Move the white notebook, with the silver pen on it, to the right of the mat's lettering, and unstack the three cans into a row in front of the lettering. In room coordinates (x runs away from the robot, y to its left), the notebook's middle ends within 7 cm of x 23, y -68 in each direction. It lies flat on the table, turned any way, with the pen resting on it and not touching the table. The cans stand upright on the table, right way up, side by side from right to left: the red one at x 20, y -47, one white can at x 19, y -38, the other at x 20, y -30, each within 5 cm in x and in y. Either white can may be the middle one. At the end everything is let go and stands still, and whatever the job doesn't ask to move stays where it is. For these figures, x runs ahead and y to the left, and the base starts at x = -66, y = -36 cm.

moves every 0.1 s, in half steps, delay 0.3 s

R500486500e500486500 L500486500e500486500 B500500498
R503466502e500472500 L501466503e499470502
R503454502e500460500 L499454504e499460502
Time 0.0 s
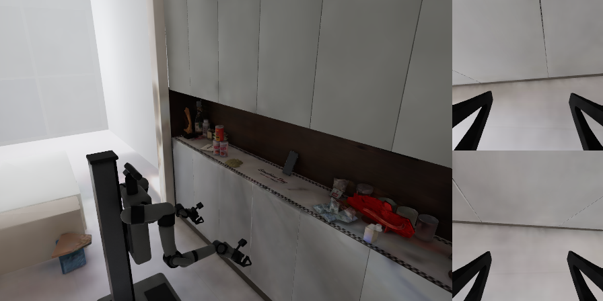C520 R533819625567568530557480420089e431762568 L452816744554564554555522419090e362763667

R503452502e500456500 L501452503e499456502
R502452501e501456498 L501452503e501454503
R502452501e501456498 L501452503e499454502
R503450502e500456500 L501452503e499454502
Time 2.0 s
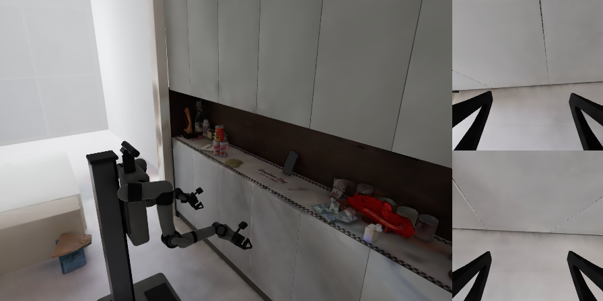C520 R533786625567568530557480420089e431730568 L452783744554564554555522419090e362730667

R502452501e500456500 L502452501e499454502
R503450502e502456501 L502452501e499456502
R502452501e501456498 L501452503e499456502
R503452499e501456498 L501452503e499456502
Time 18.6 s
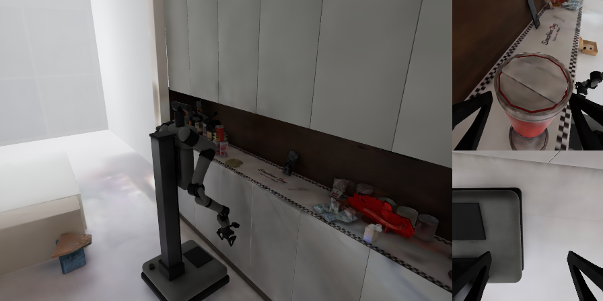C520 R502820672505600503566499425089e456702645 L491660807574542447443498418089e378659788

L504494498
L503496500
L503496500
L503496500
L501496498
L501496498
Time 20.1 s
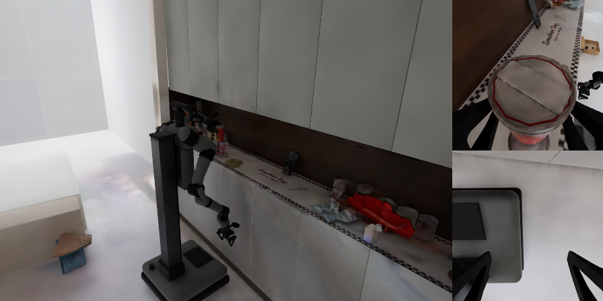C520 R502820672505600503566499425089e456702645 L492660806575542448443500418064e379659788

L499488502
L499476502
L510458482
L522438466
L548448428503506497490
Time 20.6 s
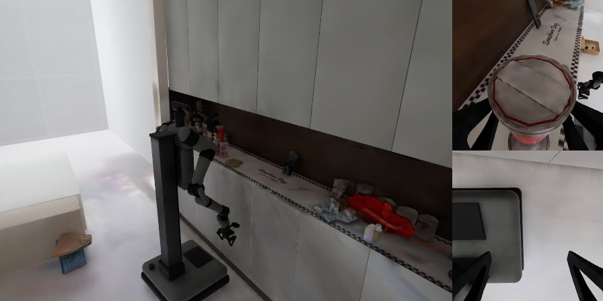C520 R502820672505600503566499425089e456702645 L492660806574542448444499417064e379658789

L566470401501508496490
L572490385500508497490
L573490391501504496490
L574488392504504493490
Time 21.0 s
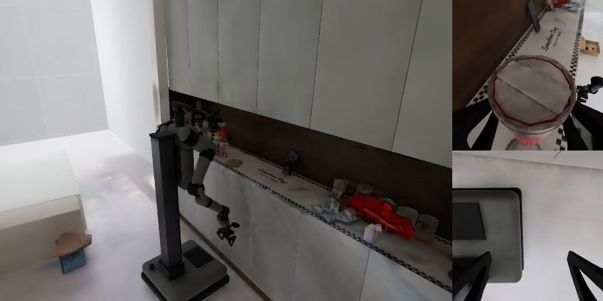C520 R502820672505600503566499425089e457702645 L499654795573543447442498418064e384657791

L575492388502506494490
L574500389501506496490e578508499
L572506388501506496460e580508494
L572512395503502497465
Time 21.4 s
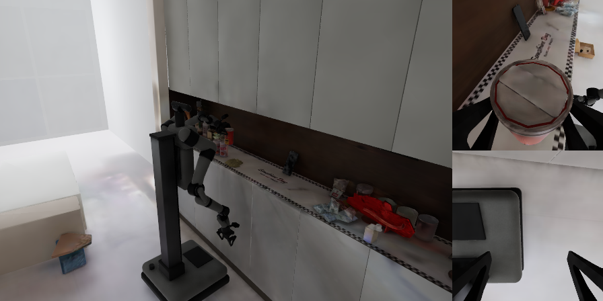C520 R502820672505600503566499425089e457702645 L514657773572543445440498420056e396660791

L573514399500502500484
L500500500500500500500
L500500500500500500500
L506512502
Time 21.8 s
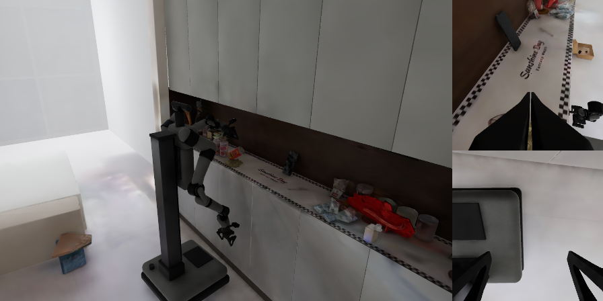C520 R502820672505600503566499425089e457702645 L528661750570543443437499422000e409663790

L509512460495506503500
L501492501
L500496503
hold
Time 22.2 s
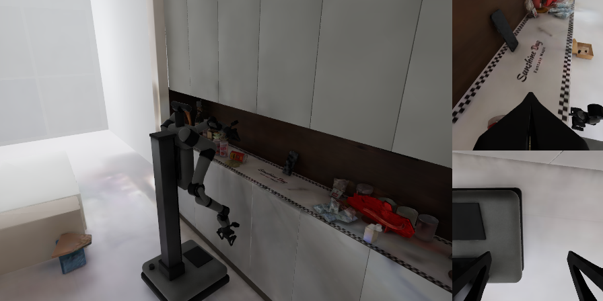C520 R502820673505600503567499425089e457702646 L528661750570542443437499422000e412664789

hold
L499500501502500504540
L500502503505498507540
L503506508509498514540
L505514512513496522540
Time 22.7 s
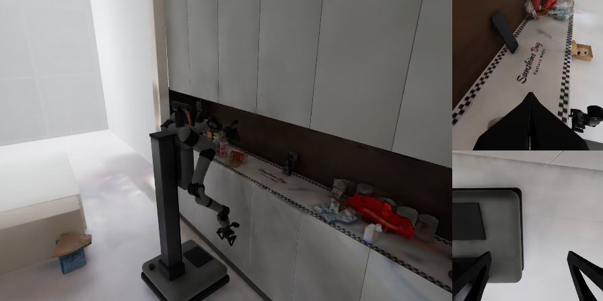C520 R502820673505600503567499425089e457702646 L528661750570543443437499422009e413663789

L506516511519496527540
L508512509522496530534
L508512515522494530517
L509510516522494530506
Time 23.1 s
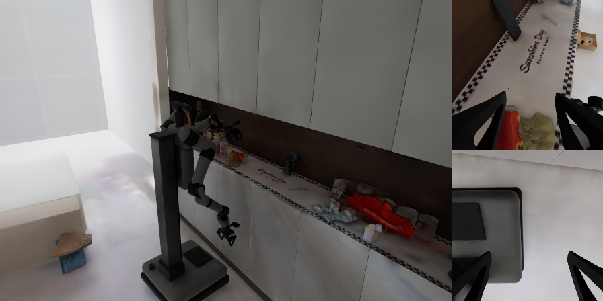C520 R502820673505600503567499425089e457702646 L528664753564558449440497420073e418657790

L508514515523494531500e551418497
L509512514522494533500e551410491
L508508515523494531500
L508508515523496531500
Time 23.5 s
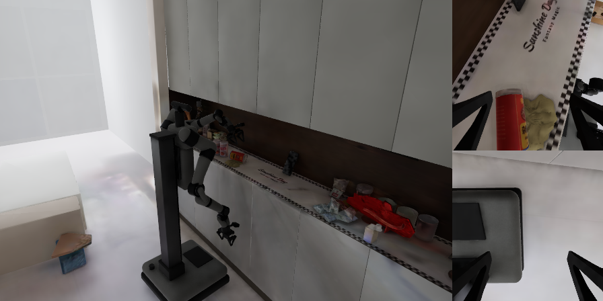C520 R502820673505600503567499425089e457702646 L529669756550577462444495417090e427644791

L506512511520496531500
L506510514520494531500
L508510512522496533500e553404443
L508510509522496533500e555400429
